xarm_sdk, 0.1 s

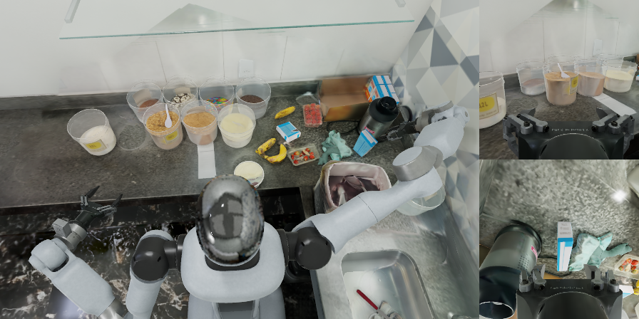R 505 -692 362, 41 27 -87, -55 84 0, 66. L 301 462 371, 89 -38 -26, -40 -92 -1, 102. Camera -187 -7 1390, 50 -3 -86, -6 -100 0
right.set_servo_cartesian([505.4, -692.3, 361.9, -179.8, 29.1, -146.7])
right.set_gripper_position(549)
left.set_servo_cartesian([301.2, 462.4, 370.8, -177.5, -74.6, -25.8])
left.set_gripper_position(850)

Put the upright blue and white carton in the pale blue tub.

right.set_servo_cartesian([518.4, -680.9, 329.9, -180.2, 28.8, -148.4])
right.set_gripper_position(489)
